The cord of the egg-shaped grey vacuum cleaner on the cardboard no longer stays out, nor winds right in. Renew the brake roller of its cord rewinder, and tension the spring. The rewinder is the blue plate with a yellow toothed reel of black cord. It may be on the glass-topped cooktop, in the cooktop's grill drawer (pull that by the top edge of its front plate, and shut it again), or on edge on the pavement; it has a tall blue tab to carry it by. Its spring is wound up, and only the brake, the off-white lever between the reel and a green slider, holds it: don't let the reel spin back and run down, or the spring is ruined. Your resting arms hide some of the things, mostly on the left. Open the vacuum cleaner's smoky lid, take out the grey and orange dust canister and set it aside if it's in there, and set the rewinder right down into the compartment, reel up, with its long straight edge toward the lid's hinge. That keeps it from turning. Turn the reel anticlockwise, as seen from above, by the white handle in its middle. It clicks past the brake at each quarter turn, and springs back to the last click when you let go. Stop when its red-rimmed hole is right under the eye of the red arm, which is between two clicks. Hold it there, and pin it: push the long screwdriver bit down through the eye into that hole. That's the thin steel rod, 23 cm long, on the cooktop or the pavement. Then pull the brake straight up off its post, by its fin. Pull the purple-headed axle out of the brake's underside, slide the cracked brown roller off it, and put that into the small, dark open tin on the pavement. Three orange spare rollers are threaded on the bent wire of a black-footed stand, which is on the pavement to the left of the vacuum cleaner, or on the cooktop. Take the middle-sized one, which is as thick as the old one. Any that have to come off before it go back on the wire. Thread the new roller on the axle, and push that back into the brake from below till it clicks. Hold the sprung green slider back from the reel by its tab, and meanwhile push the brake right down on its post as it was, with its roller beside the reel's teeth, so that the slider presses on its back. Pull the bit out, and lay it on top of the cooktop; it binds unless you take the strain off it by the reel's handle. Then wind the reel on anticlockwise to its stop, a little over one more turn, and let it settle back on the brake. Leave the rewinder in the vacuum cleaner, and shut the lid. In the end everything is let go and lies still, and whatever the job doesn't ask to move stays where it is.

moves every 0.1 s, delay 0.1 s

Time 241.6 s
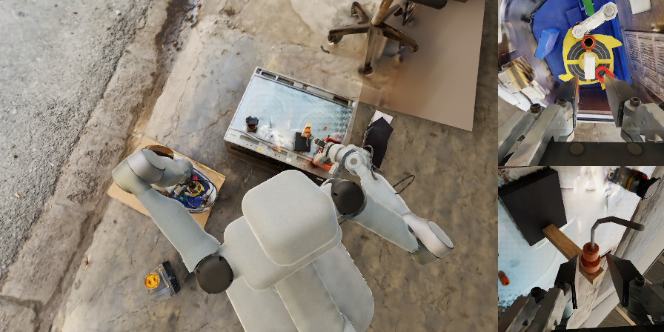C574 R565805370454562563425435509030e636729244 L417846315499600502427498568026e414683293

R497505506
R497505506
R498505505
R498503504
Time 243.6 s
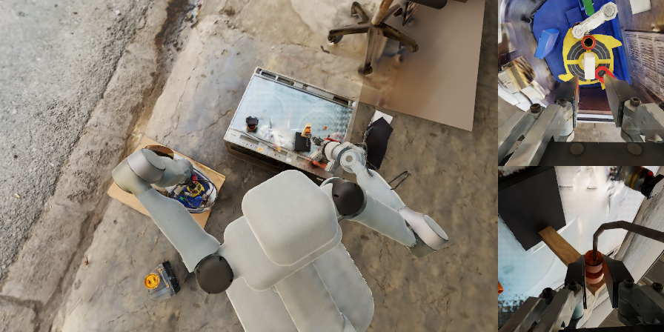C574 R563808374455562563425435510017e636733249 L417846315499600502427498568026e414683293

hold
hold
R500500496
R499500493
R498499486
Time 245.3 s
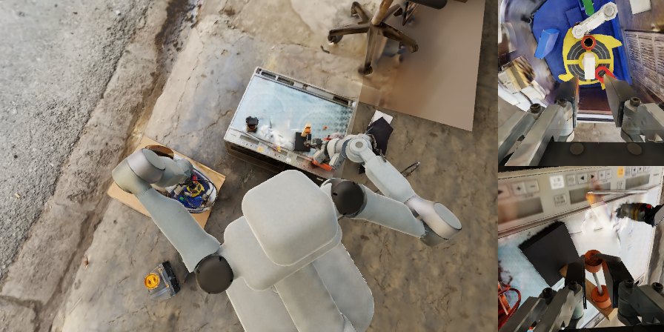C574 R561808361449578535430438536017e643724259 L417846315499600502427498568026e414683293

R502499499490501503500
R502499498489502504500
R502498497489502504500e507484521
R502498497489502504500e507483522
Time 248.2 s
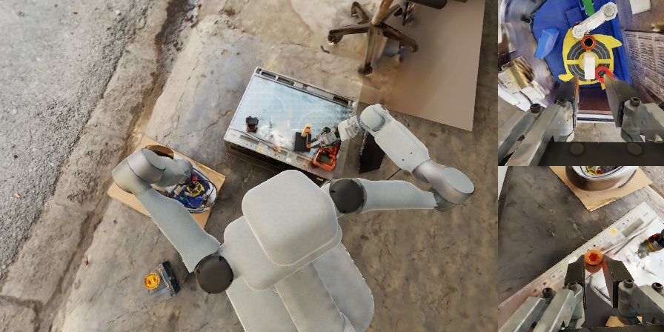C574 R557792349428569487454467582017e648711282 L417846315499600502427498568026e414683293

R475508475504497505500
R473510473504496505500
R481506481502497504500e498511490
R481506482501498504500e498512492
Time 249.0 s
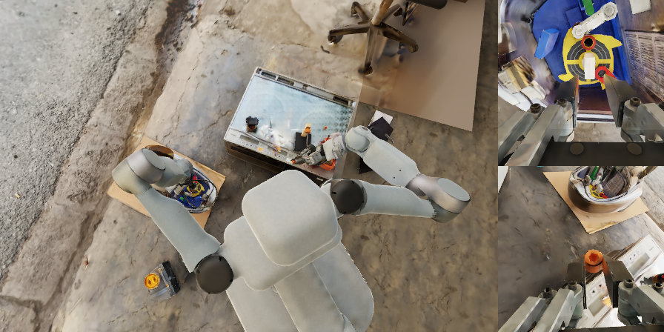C574 R539800332422561487453455576017e647716276 L417846315499600502427498568026e414683293

R477511481502498502500
R473513476500497503500
R481508483500498503500
R482509484500498502500e498512501
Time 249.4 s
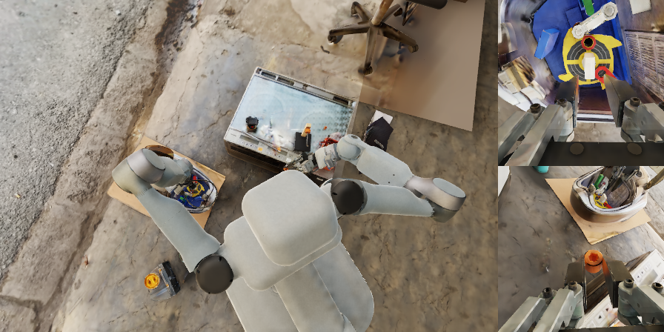C574 R531804325421559486451453574017e646720278 L417846315499600502427498568026e414683293

R477513481e497514505
R473514478499498502500
R481508484499498502500
R482510485499498501500
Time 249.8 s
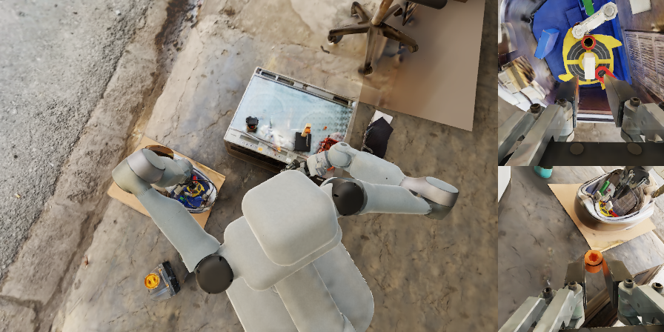C574 R523809318420558484451452573017e645724280 L417846315499600502427498568026e414683293

R478515482
R474516478499498501500
R481509484
R482510486498498501500
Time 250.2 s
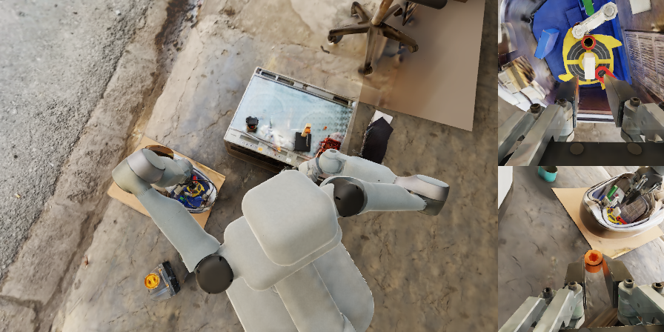C574 R515815311420557482449453572017e643731283 L417846315499600502427498568026e414683293

R478515484
R475519480498498500500
R482512486
R483513488498499499500
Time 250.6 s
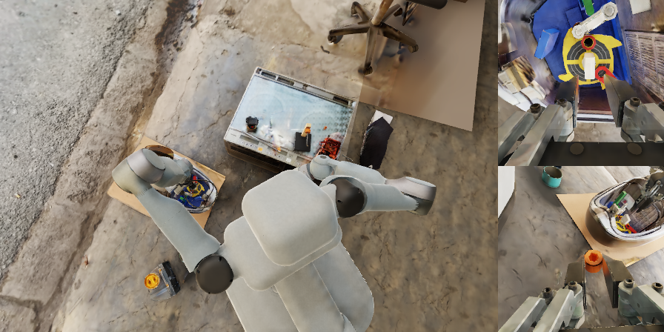C574 R506821304421557478448455572017e638742283 L417846315499600502427498568026e414683293

R479518485497499499500
R474519481496498500500
R483514488
R484514488498499499500
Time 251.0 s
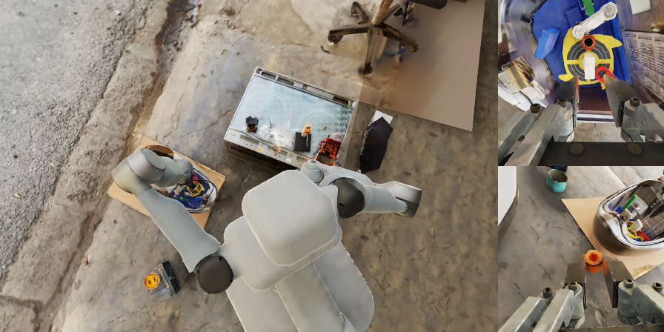C574 R498828298422557475446458573017e632752281 L417846315499600502427498568026e414683293

R480519485497499498500
R475520482496499498500
R483514489497499499500
R484514489497499499500
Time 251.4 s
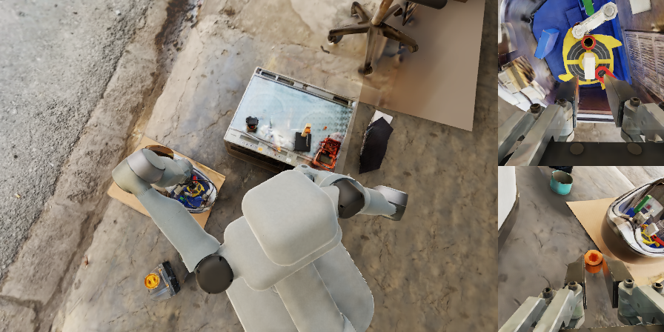C574 R491833293423557471444462574017e626760279 L417846315499600502427498568026e414683293

R480520486496499498500
R476522481495499498500
R484516488497499498500
R484517489497499498500
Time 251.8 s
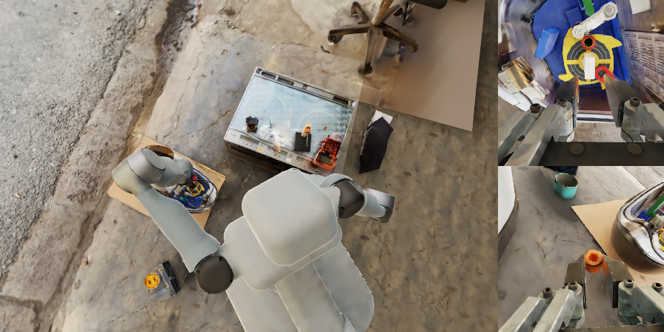C574 R483840286425558467442467575017e617769278 L417846315499600502427498568026e414683293

R480521487496499497500
R477523482495499497500
R485516489497500498500
R485517489497500498500
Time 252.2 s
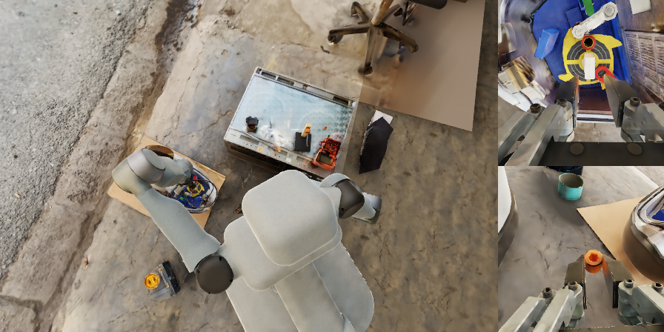C574 R476847281427558464441473576017e608775277 L417846315499600502427498568026e414683293

R481522487495499497500
R477524483494499497500
R485518490497499497500
R486518489496499497500
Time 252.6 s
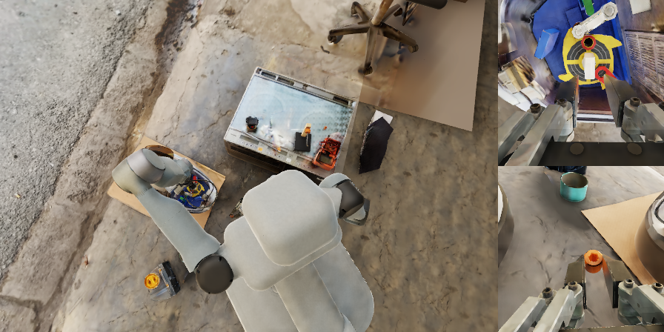C574 R468855275430559459439480576017e599781276 L417846315499600502427498568026e414683293

R481522487495499497500
R477525484494499496500
R486518489496500497500
R486519490496500497500
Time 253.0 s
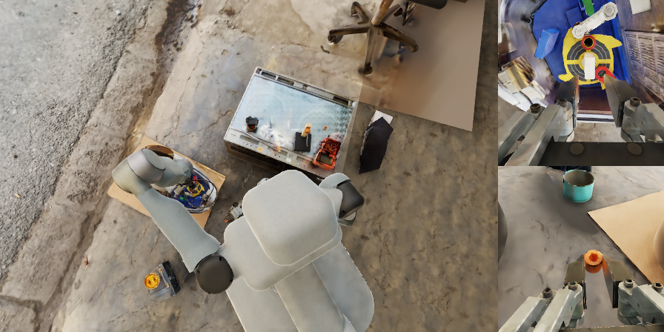C574 R460862270432558455438487577017e589785277 L417846315499600502427498568026e414683293

R482524487495499496500e475508513
R477525484494499496500e470509517
R486519491497499497500
R490519492498499498500
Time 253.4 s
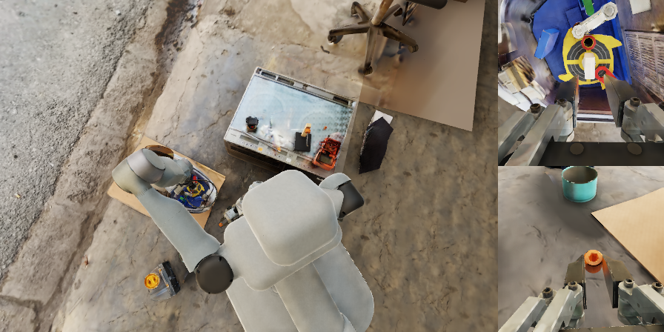C574 R453871265435558450437496577017e579788280 L417846315499600502427498568026e414683293

R490522493497500498500
R490521493497500498500e482503515
R494515496e489501518
R500515499
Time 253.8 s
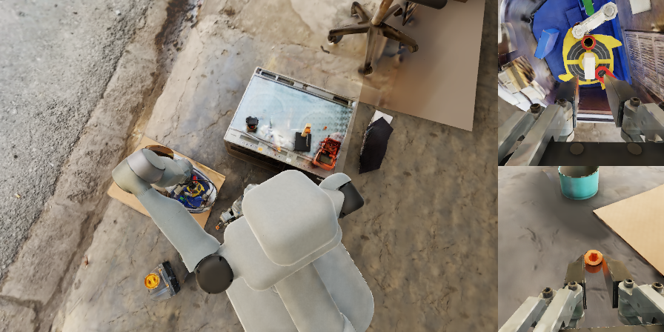C574 R449877262436557448437499577017e573789282 L417846315499600502427498568026e414683293

R502514499
R501513499
R500510500e495500513
R500508501e497499515
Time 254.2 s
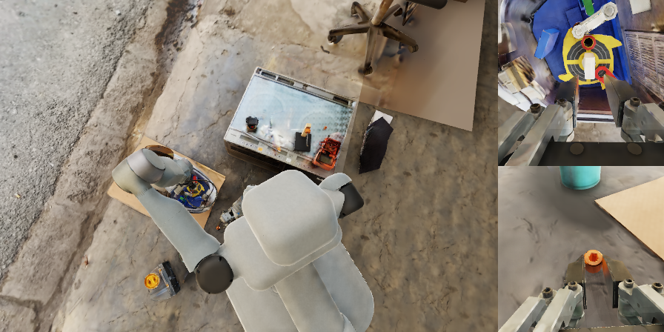C574 R449881262436557448437499578017e571789286 L417846315499600502427498568026e414683293

R502508501
R502508500
R500507500
R500507500e496499511
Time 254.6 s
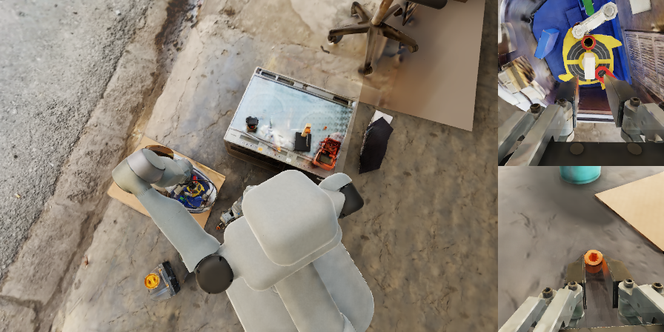C574 R449884262436557448437500578017e570789289 L417846315499600502427498568026e414683293

R500504500e498499511
R502503501
hold
hold
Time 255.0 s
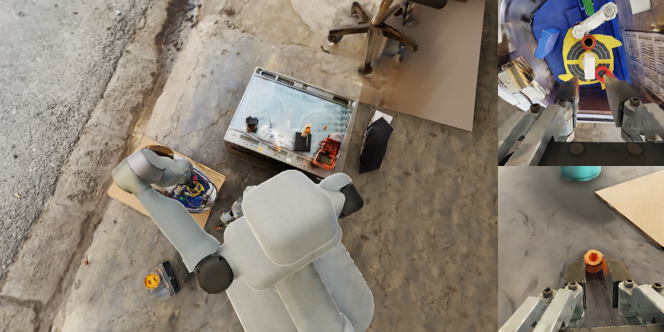C574 R449885262437558448436499577017e570789291 L417846315499600502427498568026e414683293

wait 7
R501500500500500500514
R501500500500500500507
hold
hold
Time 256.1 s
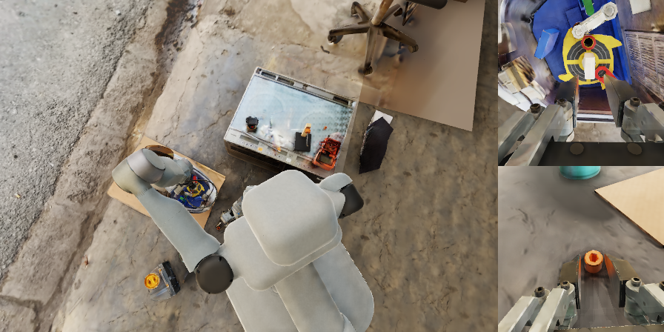C574 R450885262437558448436499577025e570789291 L417846315499600502427498568026e414683293

hold
hold
R500500500500500500506
R500500500500500500506
hold
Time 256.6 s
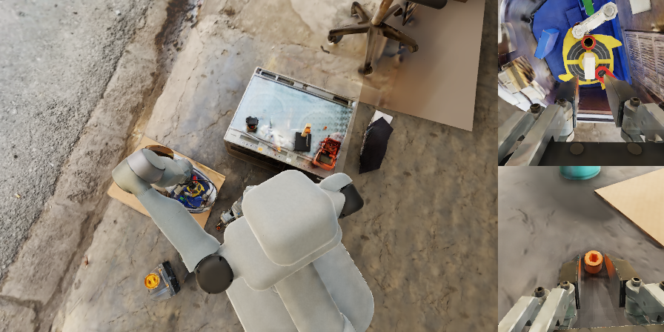C574 R450885262437558448436499577029e570789291 L417846315499600502427498568026e414683293

hold
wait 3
R502494502
R505488504
R509476509
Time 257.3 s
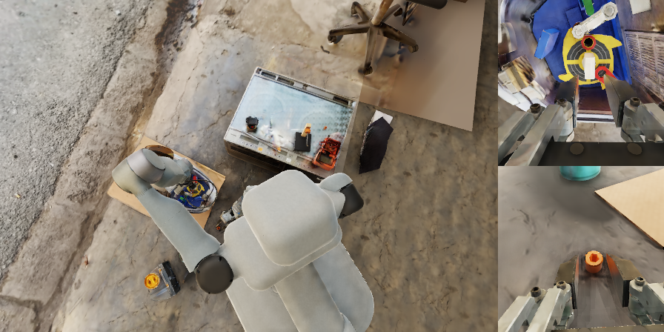C574 R451882263437558448436500577030e575788291 L417846315499600502427498568026e414683293

R513467513499501500500
R517460522499505499500
R520458528499508498500e542487508
R522456531498509498500e543485507
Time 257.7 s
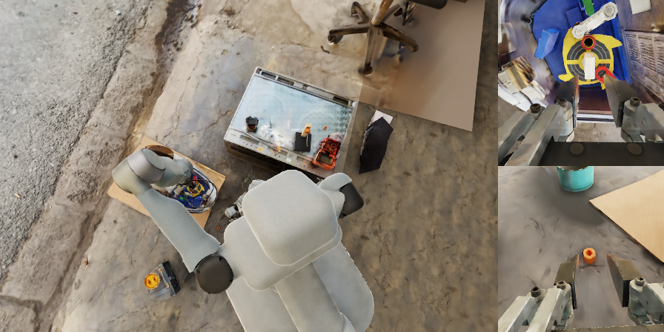C574 R459869271436559452442503581030e586785293 L417846315499600502427498568026e414683293

R522455532499510498500
R522455532499510498500
R523455532498510498500
R524456534498510498500
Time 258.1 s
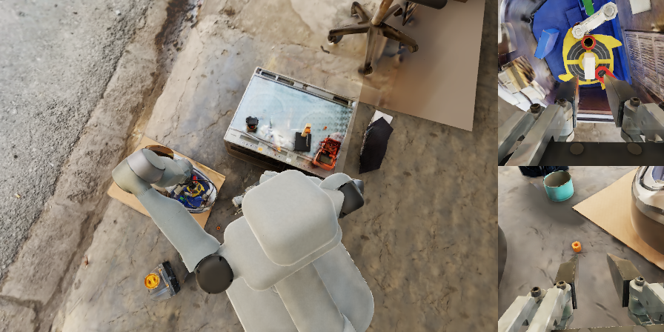C574 R470850286431561461457509590030e604776295 L417846315499600502427498568026e414683293

R525457534499510498500
R525458534500510498500
R525458534500509497500
R526459534500509497500
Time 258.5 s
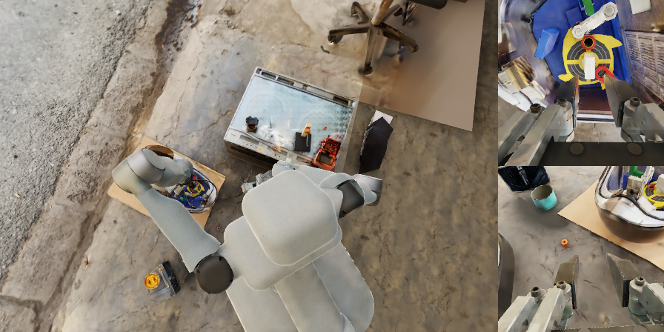C574 R480836298430564469469512594030e616768295 L417846315499600502427498568026e414683293

R526459535500509498500e526476497
R528460535501509498500
R528461536501509498500
R529463536501509498500
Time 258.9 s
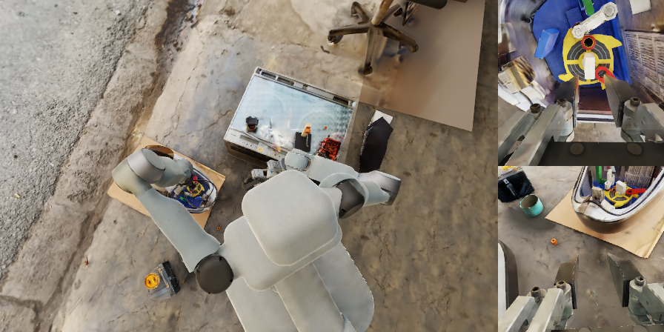C574 R491820312428566478482514597030e626758295 L417846315499600502427498568026e414683293

R531464537501509498500
R533466537501508497500
R534467538502508497500e524460503
R534469539502509498500e523458500
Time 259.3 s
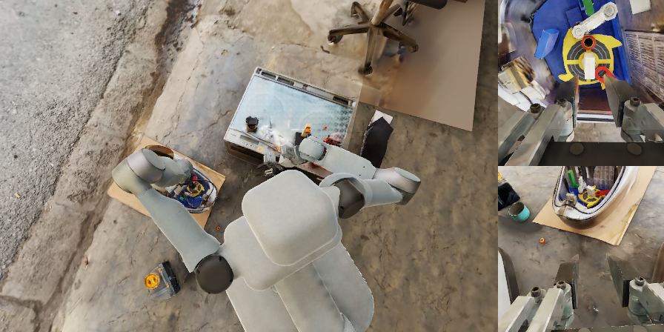C574 R505804328428569488497514599030e636744293 L417846315499600502427498568026e414683293

R536471538502508498500
R532477532502507498500
R527482527502506499500
R525484524501505499500e509478493
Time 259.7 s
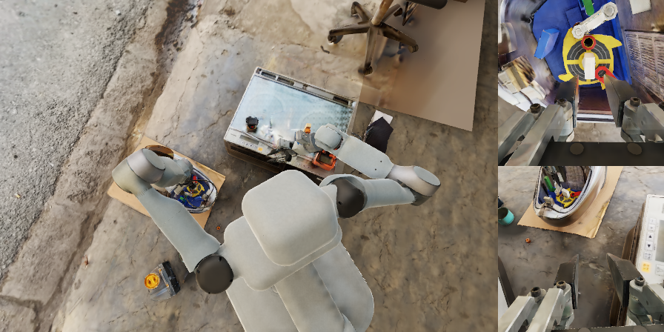C574 R516796339429570495505512599030e641734291 L417846315499600502427498568026e414683293

R517490518501504499500e509476501
R520493518502503499500
R524491519501504500500
R528489526501505500500
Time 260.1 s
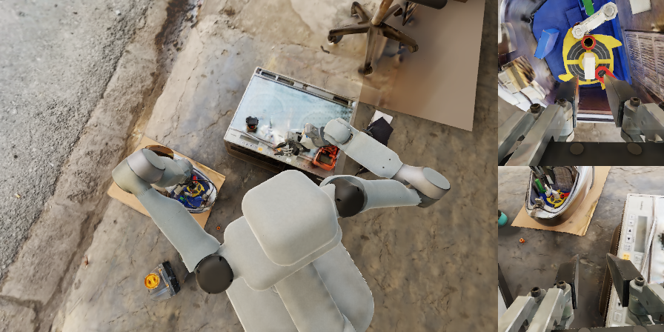C574 R524791346429570499510511599030e644728289 L417846315499600502427498568026e414683293

R519493518501504499500e505486497
R520494519501504499500e505483497
R526494519501503500500
R531492525502505500500
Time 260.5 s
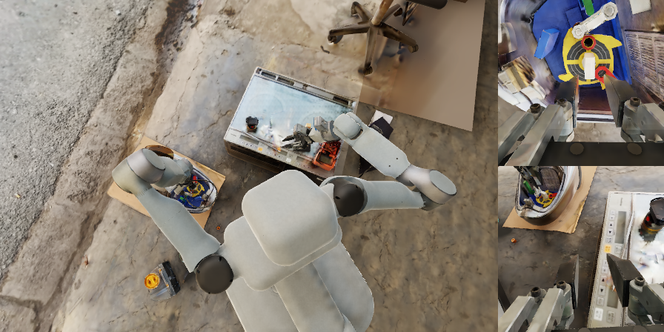C574 R533788353429570503514510598030e645725285 L417846315499600502427498568026e414683293

R521495518501504500500
R521496517501503500500e503489497
R527498519501503500500e503487496
R533499523501504500500
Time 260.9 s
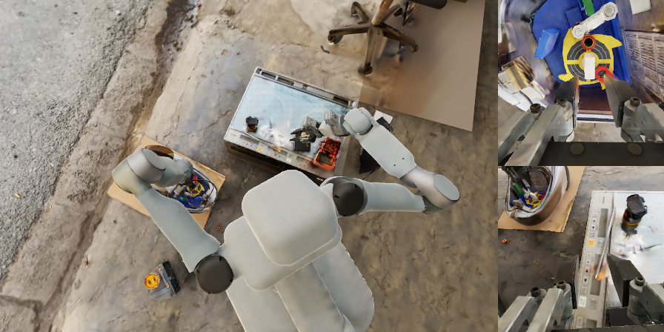C574 R544786362429570508520509598030e645723282 L417846315499600502427498568026e414683293

R522500516501503500500
R522503515501503500500
R527504517501503501500
R534506521502505501500e501495495
